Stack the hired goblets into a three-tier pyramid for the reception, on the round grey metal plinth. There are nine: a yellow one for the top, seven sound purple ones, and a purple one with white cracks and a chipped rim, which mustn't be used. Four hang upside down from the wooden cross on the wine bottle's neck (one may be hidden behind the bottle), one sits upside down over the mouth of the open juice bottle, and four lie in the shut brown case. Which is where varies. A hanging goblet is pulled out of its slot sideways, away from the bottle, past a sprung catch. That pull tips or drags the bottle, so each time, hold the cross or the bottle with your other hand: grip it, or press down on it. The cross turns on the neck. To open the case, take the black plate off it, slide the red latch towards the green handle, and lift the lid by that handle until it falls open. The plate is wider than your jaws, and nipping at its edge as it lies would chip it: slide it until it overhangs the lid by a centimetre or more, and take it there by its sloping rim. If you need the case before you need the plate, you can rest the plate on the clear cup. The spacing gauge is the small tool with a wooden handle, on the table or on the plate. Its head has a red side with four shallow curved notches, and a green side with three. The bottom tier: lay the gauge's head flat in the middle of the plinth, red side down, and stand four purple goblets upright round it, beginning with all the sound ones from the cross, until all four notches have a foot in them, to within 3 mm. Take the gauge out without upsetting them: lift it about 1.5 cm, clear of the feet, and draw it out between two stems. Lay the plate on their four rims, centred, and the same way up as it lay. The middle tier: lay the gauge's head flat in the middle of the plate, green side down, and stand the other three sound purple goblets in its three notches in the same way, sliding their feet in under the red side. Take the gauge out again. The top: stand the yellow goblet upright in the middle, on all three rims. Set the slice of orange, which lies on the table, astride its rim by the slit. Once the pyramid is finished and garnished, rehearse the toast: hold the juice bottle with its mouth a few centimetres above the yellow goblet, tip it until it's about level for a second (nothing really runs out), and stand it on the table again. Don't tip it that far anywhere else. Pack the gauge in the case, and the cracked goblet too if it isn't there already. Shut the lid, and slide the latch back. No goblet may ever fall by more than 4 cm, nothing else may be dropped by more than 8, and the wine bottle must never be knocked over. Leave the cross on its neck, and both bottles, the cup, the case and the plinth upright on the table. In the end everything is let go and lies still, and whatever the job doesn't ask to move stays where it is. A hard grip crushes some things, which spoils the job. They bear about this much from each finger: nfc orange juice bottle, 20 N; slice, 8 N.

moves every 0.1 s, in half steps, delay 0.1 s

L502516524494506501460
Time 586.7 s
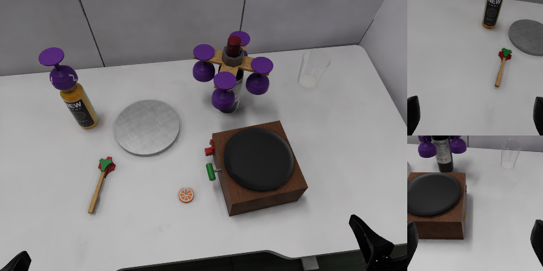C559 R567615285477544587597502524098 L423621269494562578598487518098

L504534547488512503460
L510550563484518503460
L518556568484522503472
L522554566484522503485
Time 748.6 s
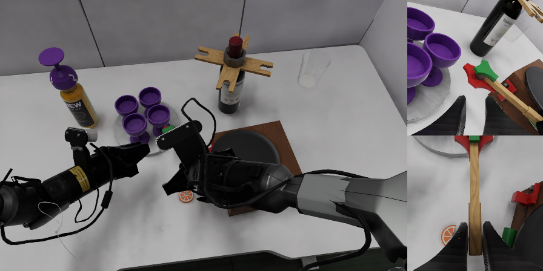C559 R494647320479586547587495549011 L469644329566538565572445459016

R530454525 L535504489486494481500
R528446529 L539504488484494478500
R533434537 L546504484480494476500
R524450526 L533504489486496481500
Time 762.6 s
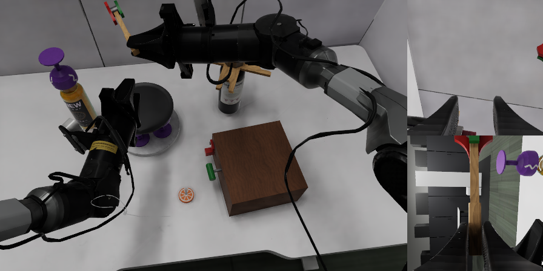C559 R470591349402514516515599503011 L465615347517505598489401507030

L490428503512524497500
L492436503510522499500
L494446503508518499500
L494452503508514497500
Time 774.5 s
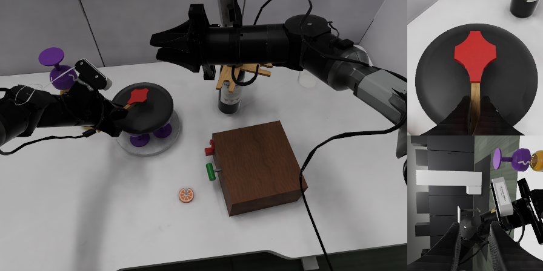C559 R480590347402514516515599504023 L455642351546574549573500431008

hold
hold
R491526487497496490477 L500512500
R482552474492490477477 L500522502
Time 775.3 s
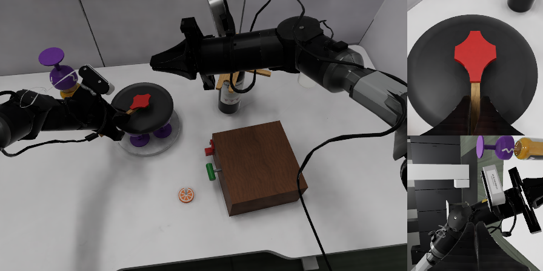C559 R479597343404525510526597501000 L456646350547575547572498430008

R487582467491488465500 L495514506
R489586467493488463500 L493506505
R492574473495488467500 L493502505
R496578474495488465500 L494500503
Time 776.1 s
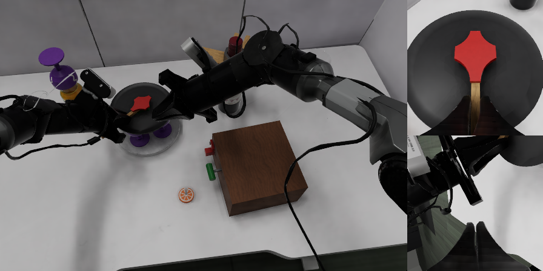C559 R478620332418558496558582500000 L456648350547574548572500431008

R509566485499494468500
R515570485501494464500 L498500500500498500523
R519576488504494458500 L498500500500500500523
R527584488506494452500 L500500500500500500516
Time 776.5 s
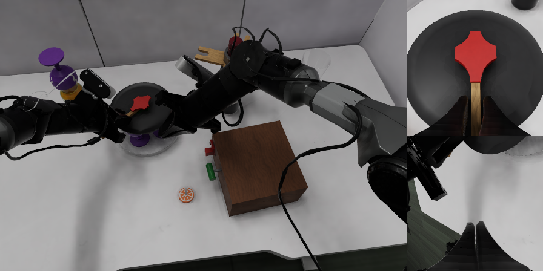C559 R480630329431572492572570503000 L456649351547574549572500431021

R531588491509496449500
R536582497511496449500
R538576503515498449500
R539568512518498451500 L491484487
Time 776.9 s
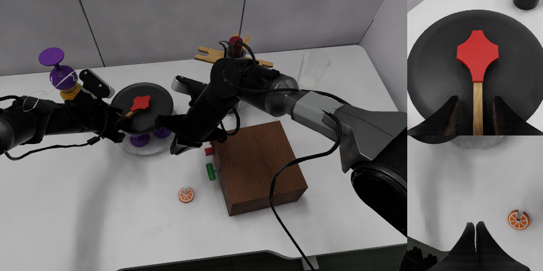C559 R485643326452588493587548508000 L455649351546574549573500431029

R541560518520498452500 L480468474
R540552524524500452500 L469444469502504496500
R539546530528500454500 L465430469503506492500
R533536533530500459500 L465422469505508490500
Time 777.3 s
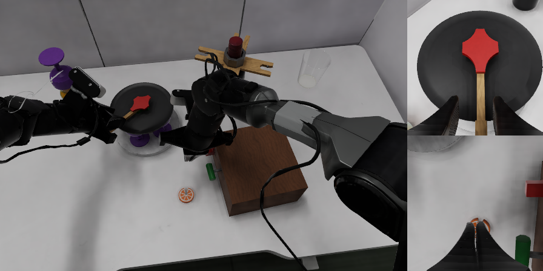C559 R491651327473596500595527513000 L452645349546573550573501432029

R527526535529500465500 L467424467505510490500
R519518532527500472500 L472434471505510492500
R515512532526500476500 L478444472505510492500
R511508531524500478500 L482450476507508495500
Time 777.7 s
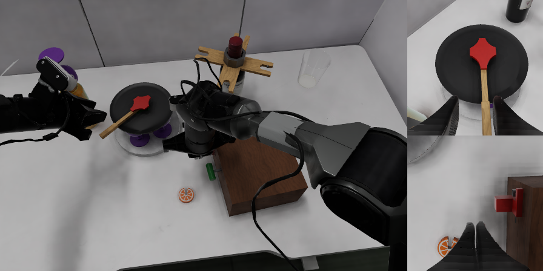C559 R497655331494599515599503517000 L445632344552569551571499429029

R507508529524500480500 L486452479506508497500
R506506527520500484500 L490460481506508499500
R502504520515500489500 L495472486504506498500
R500502520515498489500 L495476489504506498500
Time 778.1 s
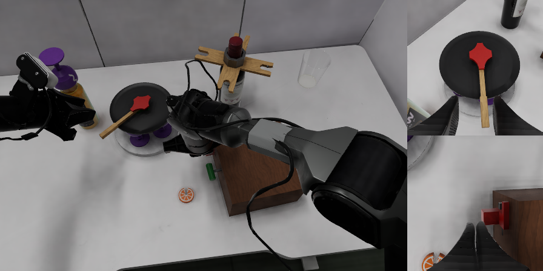C559 R498656334503597524598493517000 L442627341554566551570498428029

R500500520517498490500 L495478489502506500500
R498500522519498490500 L495476489502506500500
R498500522519500490500 L497474490504506500500
R498500522519498490500 L495474489504506498500
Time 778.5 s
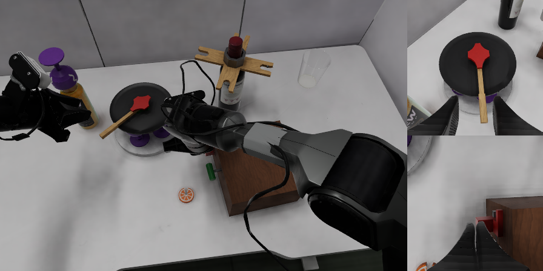C559 R499656336508595531597486517000 L441624339556566551568499427029

R498500522517498490500 L495474491504504498500
R496500518513498493500 L499480494
R497502512509500495500 L502484498
R495500510506500499500 L502486498
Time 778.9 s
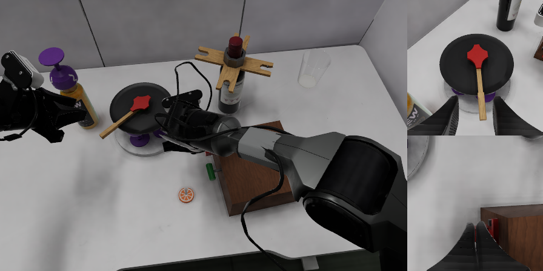C559 R499656338512592537597481517000 L440622338557565551568498426029

R495500508 L502488498
R495500508 L502488500
R493500507 L502488500
R493502507 L502490500
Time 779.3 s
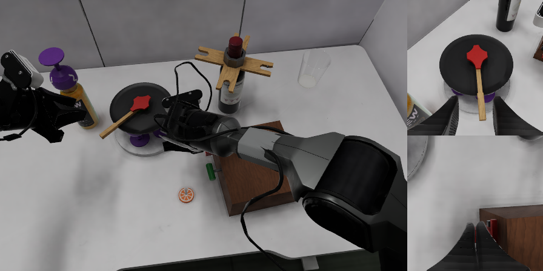C559 R500655338512592538597480517000 L440622338557565551567498426029

R496502504 L500492500
hold
hold
hold
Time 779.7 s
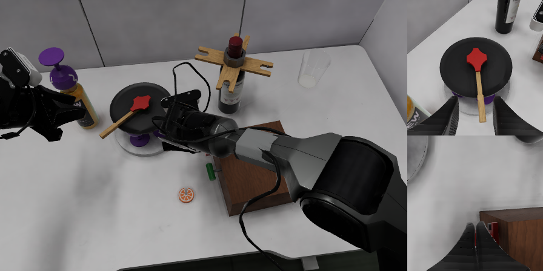C559 R499656339513591539596479517000 L440621338557564551567499426029

hold
R498510504
R497518510
R499528514
R498532518
R500534520
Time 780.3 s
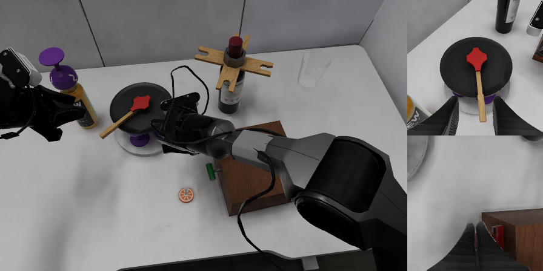C559 R499659339513591538596479517000 L440621338557564551567499426029

R504536522
R505524516
R505514511
R506504497
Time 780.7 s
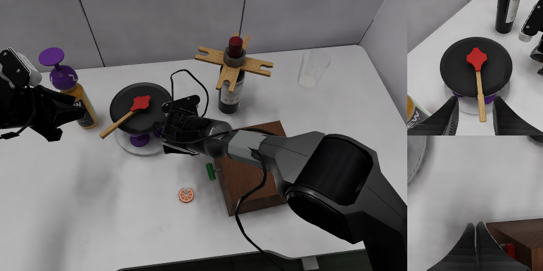C559 R499663342513591539596479518000 L440621338557564551567499426029

R507502487
R508502479
R510500475
R509502469
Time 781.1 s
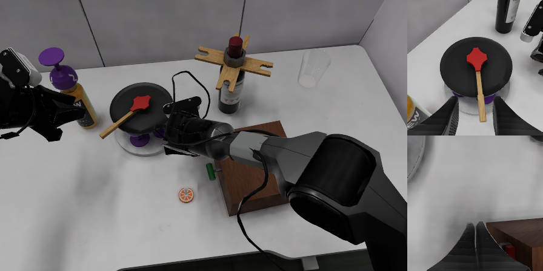C559 R499664341512591540596480517000 L440621338557564551567499426029

R509502469
R508502477
R507502485
R507502491
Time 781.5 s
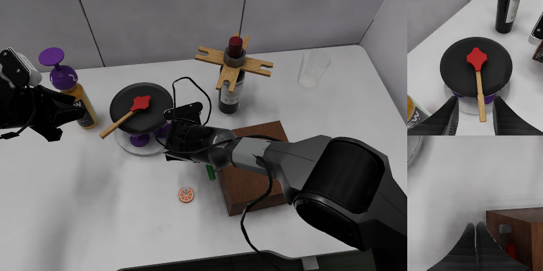C559 R500664338512591540596480517000 L440621338557564551567499426029

R507502491
R504498496
R502492502
R500480498
R499470492
R504456480502502500500
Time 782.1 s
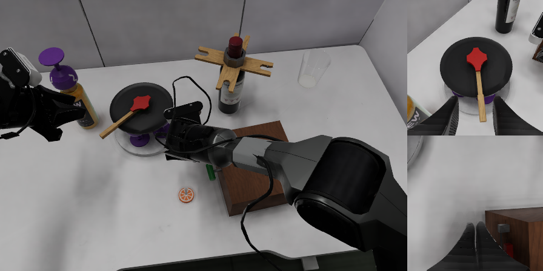C559 R500663338512591540596480517000 L440621338557564551567499426029

R505442470508502501500
R509446447514500503525
R514458429520500504525
R516472435520500502517
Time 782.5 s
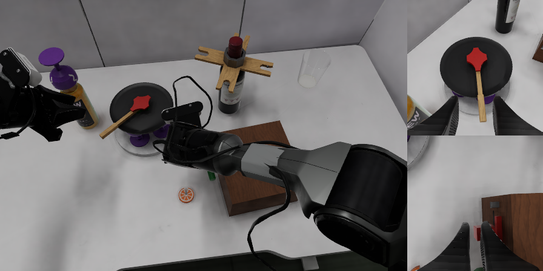C559 R500655331512589544596479516015 L440621338557564551567499426029

R511482443518496506500
R507488450515494507500
R506492456513494509500
R505492464511494507500
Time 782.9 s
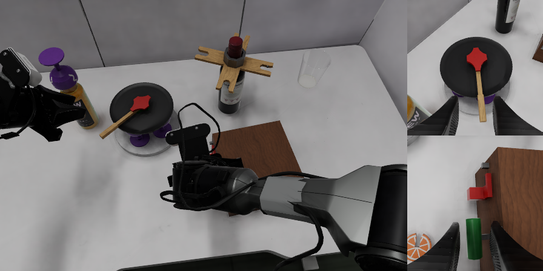C559 R503653321510585552596479516024 L440621338557564551567499426029

R502492476507496507500
R502494482506496505500
R501494484506496505500
R503494484506496505500
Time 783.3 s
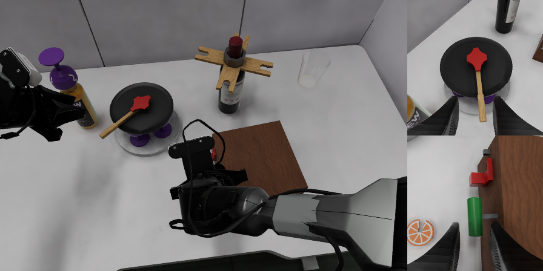C559 R503652316506583556596481518024 L440621338557564551567499426029

R501494484506494505500
R501494484504496504500
R501494484504496504500
R501496488504496504500
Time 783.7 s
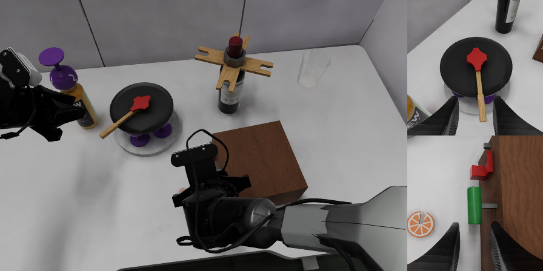C559 R504652313504581558596482520024 L440621338557564551567499426029

R501496494
R498496498
R498496500
R500496502
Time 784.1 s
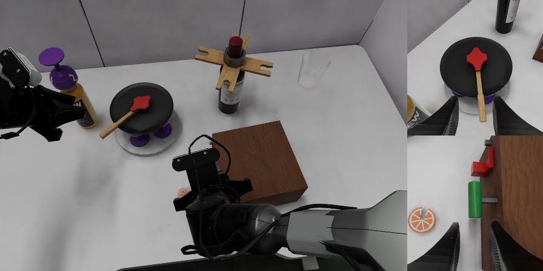C559 R504652312502581559596482520024 L440621338557564551567499426029

R500496502
hold
hold
hold
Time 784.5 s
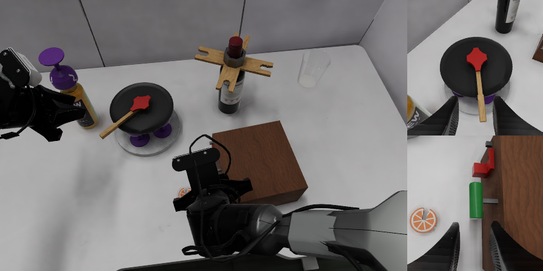C559 R504651312501581559596483521024 L440621338557564551567499426029

hold
R501510508
R503518514
R502522518
R505522516
R505522512498504498500
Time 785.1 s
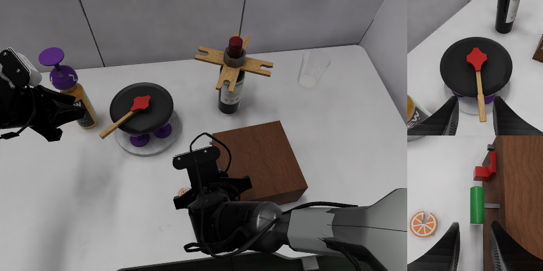C559 R504652313500580560596484522024 L440621338557564551567499426029

R505522512
R505524512
R503522514
R503522514
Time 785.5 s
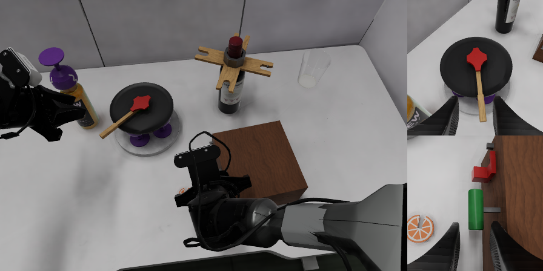C559 R504655315501581559596484521024 L440621338557564551567499426029

R503518510
R503512506
R504510502
R504508502
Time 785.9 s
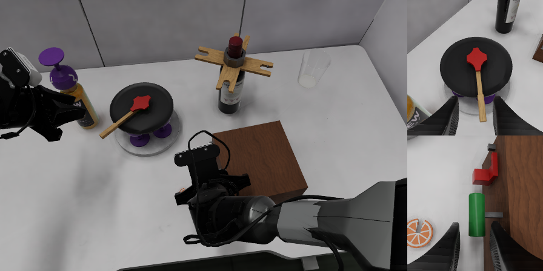C559 R504656316501581559596484521024 L440621338557564551567499426029

R504508502
R504510502
R504508502500502498485
R502504502500502498485
R500500500500500500492
R500500500500500500495
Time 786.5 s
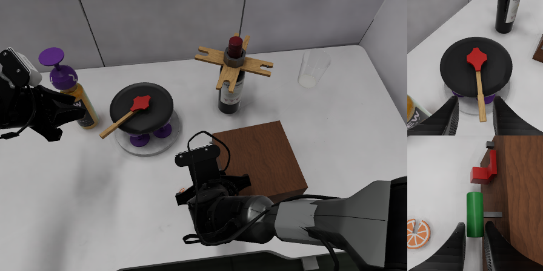C559 R504657317502581559596483520015 L440621338557564551567499426029

R500500500500500500495
R500500500500500500495
R500500500500500500504
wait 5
R504476500
R508452501500500502500
R518422504
R528398505500500504500
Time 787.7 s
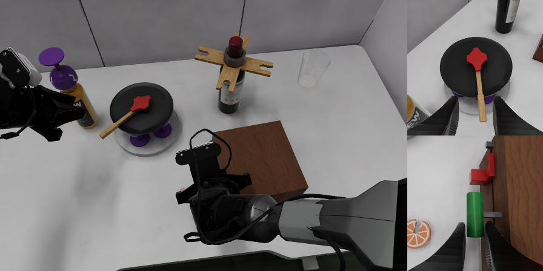C559 R505654317501581559597484520015 L440621338557564551567499426029

R539392508
R549392511500500504500
R561398512
R569402514500500502500
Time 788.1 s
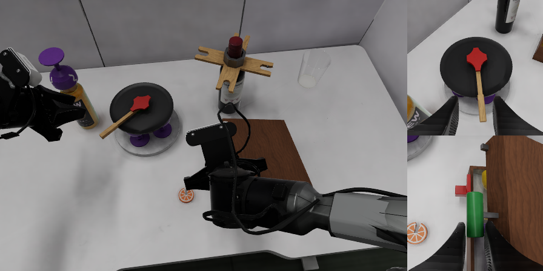C559 R510639318498581558597488521015 L440621338557564551567499426029

R579410515500500502500
R587416518
R589430518498500500500
R589442518500500500500
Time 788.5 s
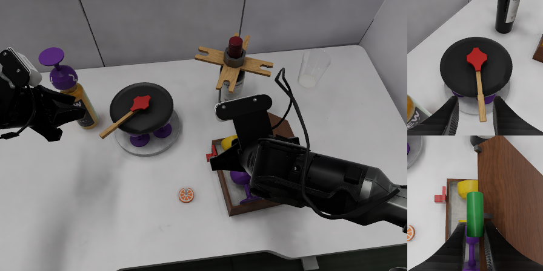C559 R521625320495581558597491521015 L440621338557564551567499426029

R571458514
R573468515500500500500
R577472515498500502500
R569478514
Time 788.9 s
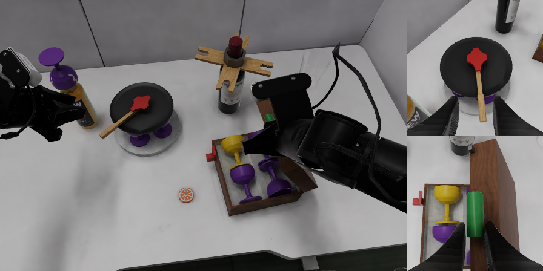C559 R533618323495582558598492520015 L440621338557564551567499426029

R569486514500500504500
R573490515
R563494514
R563500514499498506500
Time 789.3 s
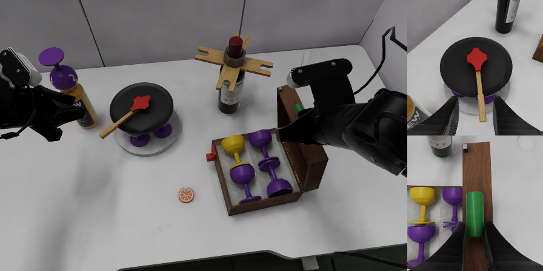C559 R546614325495582557598492520015 L440621338557564551567499426029

R567504514499498508500
R557506513499498508500
R557512513499498508500
R561518514499498508500
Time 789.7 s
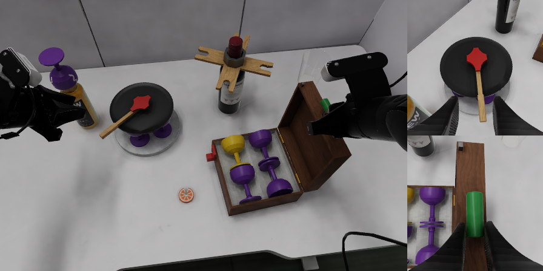C559 R557615328494582557598493520015 L440621338557564551567499426029

R551516511501498508500
R549522511501498508500
R551526513501500508500
R545526510501500508500
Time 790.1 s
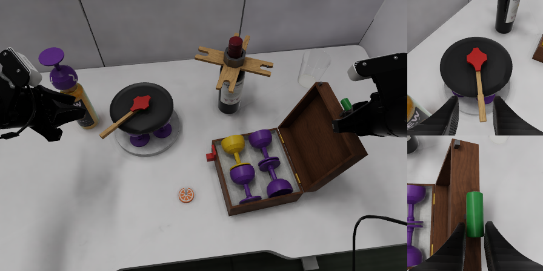C559 R569618330493582556598495520015 L440621338557564551567499426029

R535524509499498508500
R525522508499498506500
R523520508499498506500
R524522506
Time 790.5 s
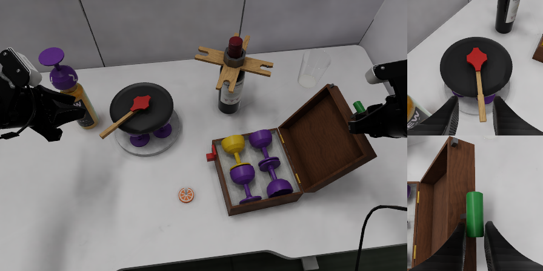C559 R576622331491582556598497520015 L440621338557564551567499426029

R524524506
R514516505
R502508502
R494502501
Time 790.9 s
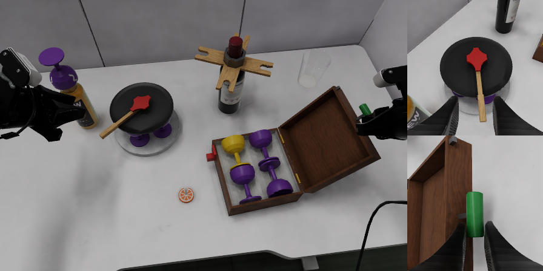C559 R580625332490583555598499520015 L440621338557564551567499426029

R494500501
R494500501
R494500501
R494500499
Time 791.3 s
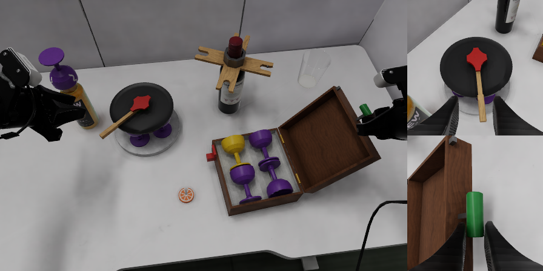C559 R580625332490583555598499520015 L440621338557564551567499426029

R494500499502500502514
R496500500502500502511
R496498502502500502506
R498496502
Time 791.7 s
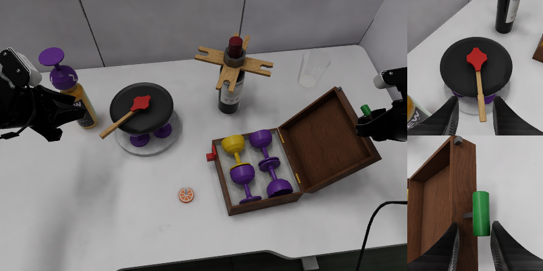C559 R580626332489582555598500520026 L440621338557564551567499426029

hold
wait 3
R503486492
R506474482
R506468476
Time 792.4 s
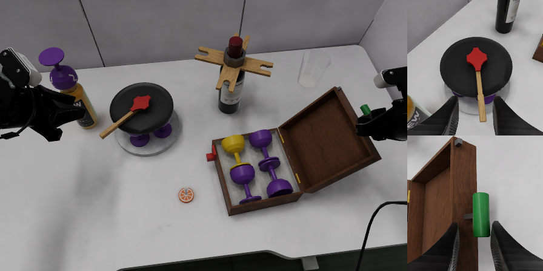C559 R580625332488582556598500520026 L440621338557564551567499426029

R506466474
R504476482
R505484490
R506492497
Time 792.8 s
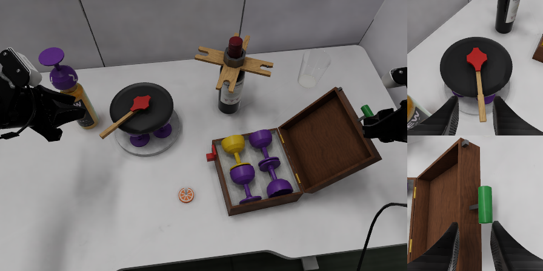C559 R580621329488582556598500520026 L440621338557564551567499426029

R506492499
R506492499
R506494499
R506496499
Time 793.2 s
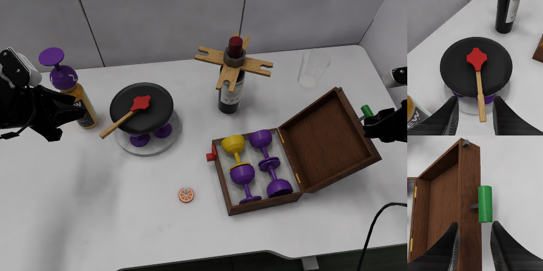C559 R580621329488582556598501521026 L440621338557564551567499426029

R504496498
hold
hold
hold
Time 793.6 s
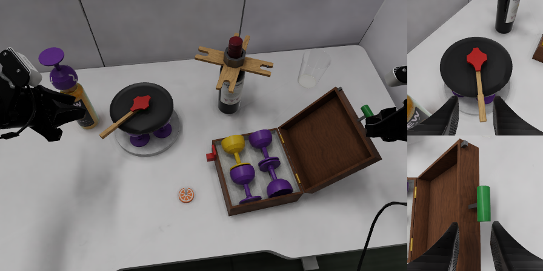C559 R580620329488582556598501520026 L440621338557564551567499426029

hold
R473502489486500499538
R444504479474500500538
R450506479476500502525
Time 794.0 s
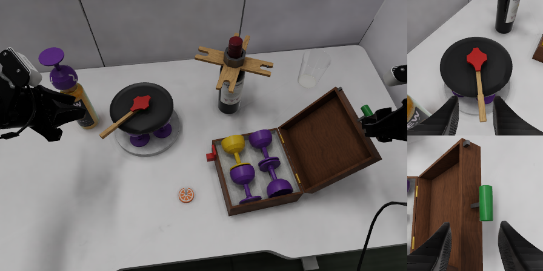C559 R578620328488583554598501521049 L440621338557564551567499426029

R443518483474502500506
R433526488472502499500
R421530491468504497500
R420536493470504497500
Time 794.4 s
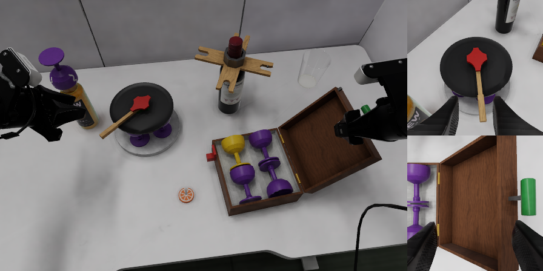C559 R567621325488590542598504521064 L440621338557564551567499426029

R420540497474502496500
R420542499476502496500
R440534499482502496500
R442536499484502495500
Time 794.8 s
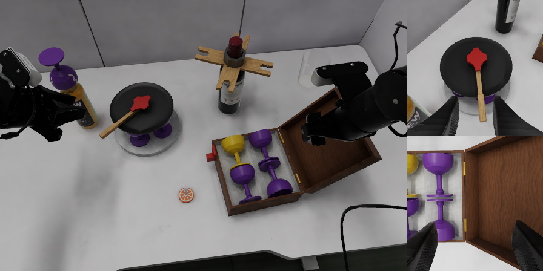C559 R554626325490595529598505519064 L440621338557564551567499426029

R436542496484500495500
R426550495484500495500
R444540495486500495500
R444542493486500495500
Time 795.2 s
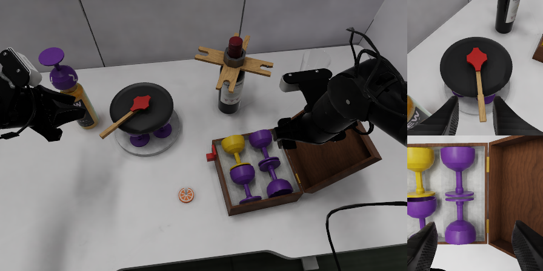C559 R544632325492597522598504519064 L440621338557564551567499426029

R440548493486498495500
R433556488484498495500
R447548489488498495500
R451546489490500495500
